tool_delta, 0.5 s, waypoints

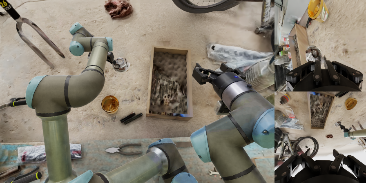R 262 522 315, -7 56 83, -100 -6 -4, 88. L -134 1005 621, 60 77 -21, -72 64 28, 14. Camera 1140, 2 92 38, 100 -3 0

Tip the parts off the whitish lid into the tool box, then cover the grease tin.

R500500500 L441367589500500500486
